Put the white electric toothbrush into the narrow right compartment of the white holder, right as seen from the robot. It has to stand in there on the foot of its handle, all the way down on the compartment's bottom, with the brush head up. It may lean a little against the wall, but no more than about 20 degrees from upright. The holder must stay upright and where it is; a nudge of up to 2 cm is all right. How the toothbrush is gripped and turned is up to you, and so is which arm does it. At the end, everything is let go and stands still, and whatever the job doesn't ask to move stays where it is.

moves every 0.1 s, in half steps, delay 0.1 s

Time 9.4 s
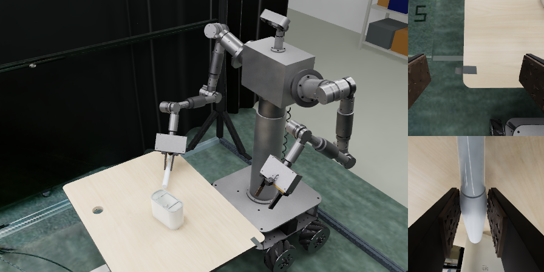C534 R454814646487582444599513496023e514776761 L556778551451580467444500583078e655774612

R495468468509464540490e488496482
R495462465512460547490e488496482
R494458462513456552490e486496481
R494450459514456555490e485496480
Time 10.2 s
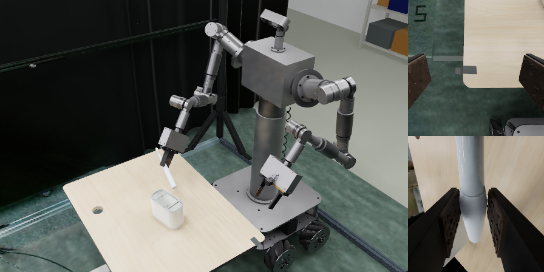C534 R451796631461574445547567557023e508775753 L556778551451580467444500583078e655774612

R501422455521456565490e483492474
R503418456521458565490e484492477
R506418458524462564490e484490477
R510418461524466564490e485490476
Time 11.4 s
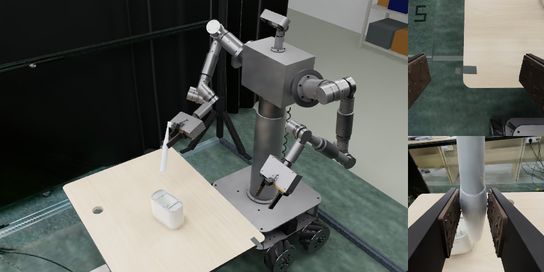C534 R458751611432532434433510574023e500770741 L556778551451580467444500583078e655774612

R506482494504496512490e498498496
R501492498e499498497
hold
hold
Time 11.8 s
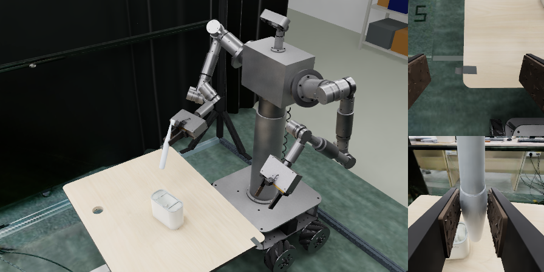C534 R459748610432528433430503572023e499769740 L556778551451580467444500583078e655774612

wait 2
R499510487e498496492
R496534456e488486475
R491558427501500498490e479474459
R485566415e475468452
R480558426e477468456
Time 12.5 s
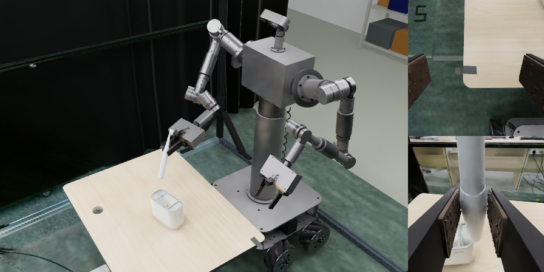C534 R457757600432529433431503572023e497766736 L556778551451580467444500583078e655774612

R485536454e484478470
R492512483e495490487
R498500496
hold
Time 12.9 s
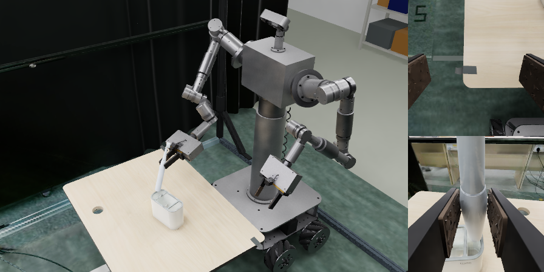C534 R455764592432529433430503572023e494763731 L556778551451580467444500583078e655774612

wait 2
R503508499
R506514499498502499490
R501516498
R499518494
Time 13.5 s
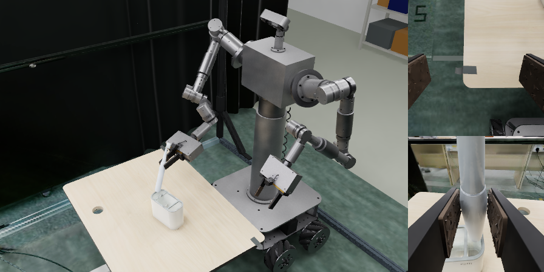C534 R455765591431528433431504572023e494763730 L556778551451580467444500583078e655774612

R494522494
R494522494
R494524491504500498490
R492524490507500493490
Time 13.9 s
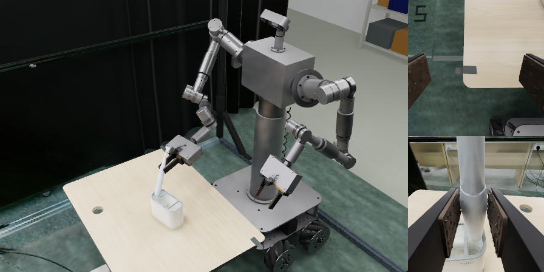C534 R454770590431529433431504572023e495763730 L556778551451580467444500583078e655774612

R492524490507498493490e509494490
R492524490507500493490e511494488
R496520492504500493490
R496518492506500494490
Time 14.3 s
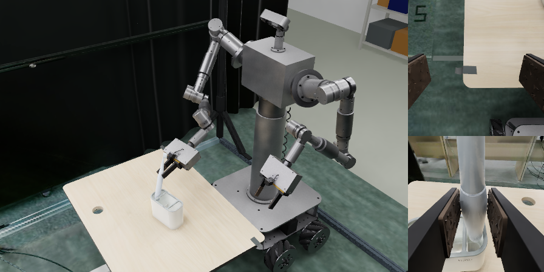C534 R453775588433536435431503572023e496761728 L556778551451580467444500583078e655774612

R491522492507500493490
R492522490508500491490
R492524490507500493490
R494520491506500494490
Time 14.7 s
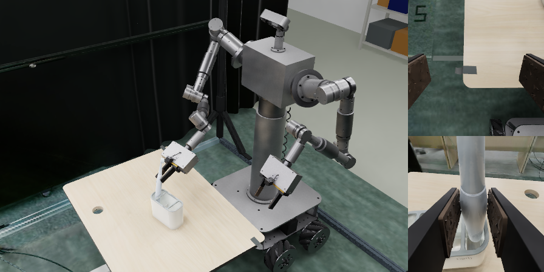C534 R451780587435543437431503573023e495759725 L556778551451580467444500583078e655774612

R494518494506500494490
R496514495506500494490
R496512495505500496490e511494491
R496514495503500495490e513496492
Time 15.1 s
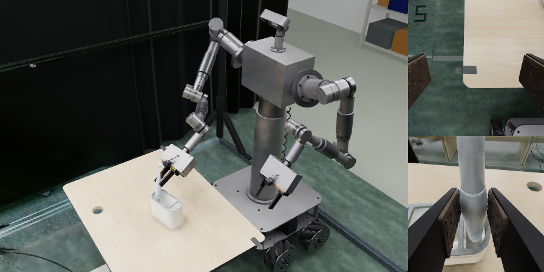C534 R450784585437548439431502573023e495757722 L556778551451580467444500583078e655774612

R499516494503500495490
R498512496505500496490
R498510496505500496490
R498510496
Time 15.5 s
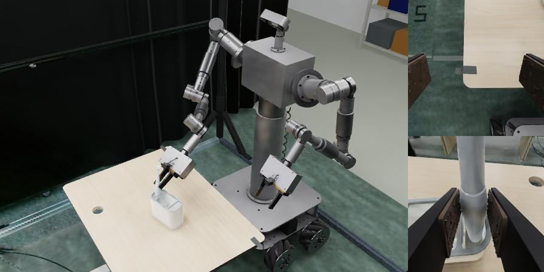C534 R449787585438552441432502573023e496756721 L556778551451580467444500583078e655774612

R498508496502500497490
R499508497
R499506497502500497490
R498508499
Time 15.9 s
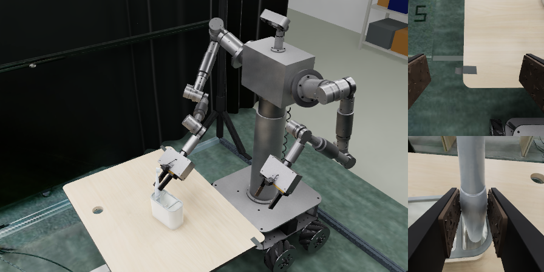C534 R448789584439554442432502573023e496754719 L556778551451580467444500583078e655774612

R499506497504500498490
R499508497
R498508496502500497490e509496494
R498508499
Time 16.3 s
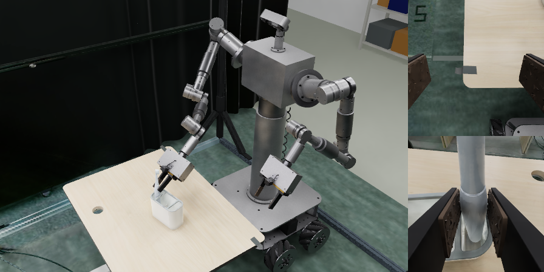C534 R448790584440556443432501573023e496753718 L556778551451580467444500583078e655774612

R499506497502500497490
R499508497
R498508496504500498490
R498504499
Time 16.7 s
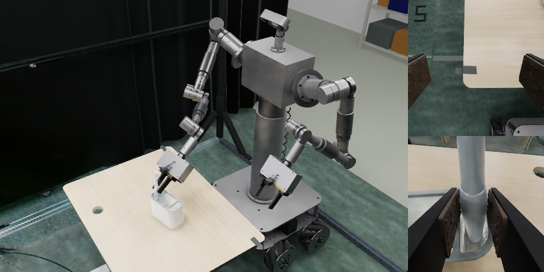C534 R447792583441559444432501573023e497752717 L556778551451580467444500583078e655774612

hold
hold
hold
hold
R500500500500500500540
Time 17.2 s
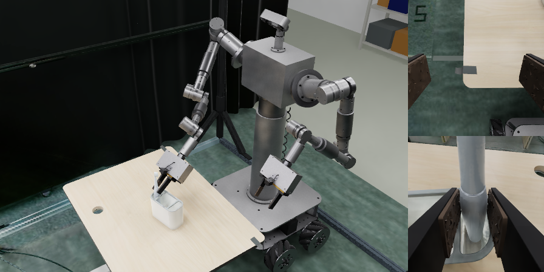C534 R447792583442559445432501573023e497752716 L556778551451580467444500583078e655774612

R500500500498500499540
R500500500498500499530
R500500500500500500506
hold
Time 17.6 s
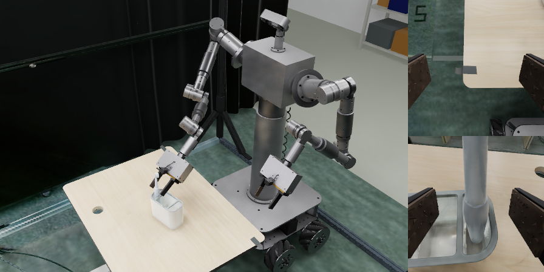C534 R448791583442559444432502573062e497752716 L556778551451580467444500583078e655774612

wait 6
R503494507e498506506
R516480523499502502500e494516520
R534466542e488530535
R556464560e486536546
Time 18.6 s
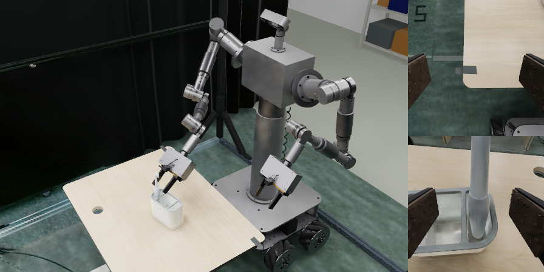C534 R451788585441558444432502573062e496754719 L556778551451580467444500583078e655774612

R573472571e485538550
R573484566501498498500e489532545
R552494545e494520530
R521502519e498508513
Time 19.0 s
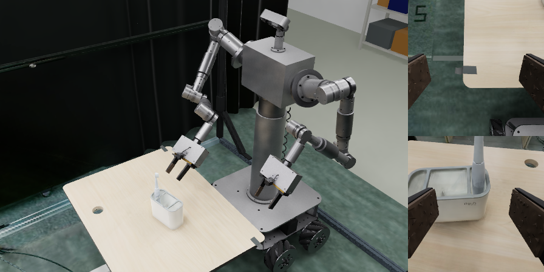C534 R465783598442559443431502572062e494761728 L556778551451580467444500583078e655774612

R504502505
hold
hold
hold
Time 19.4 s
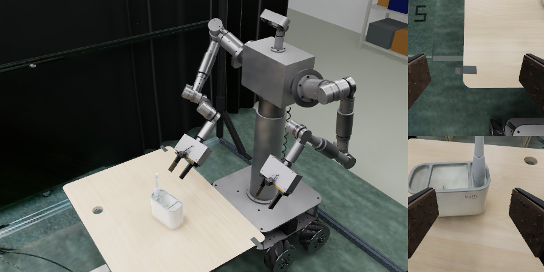C534 R467783599442559443431502572062e494761729 L556778551451580467444500583078e655774612

hold
hold
hold
hold
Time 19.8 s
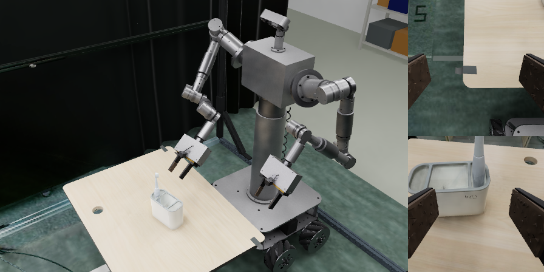C534 R467783599442559443431502572062e494761729 L556778551451580467444500583078e655774612

hold
hold
hold
hold
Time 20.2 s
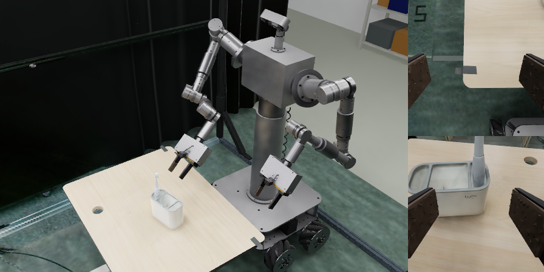C534 R467783599442559443431502572062e494761729 L556778551451580467444500583078e655774612

hold
hold
hold
hold
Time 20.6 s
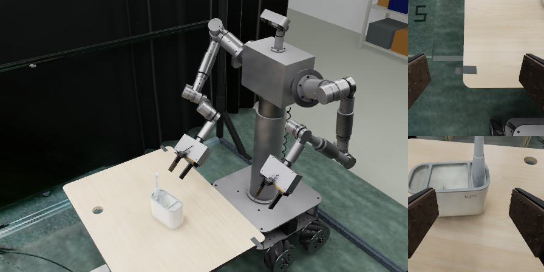C534 R467783599442559443431502572062e494761729 L556778551451580467444500583078e655774612

done
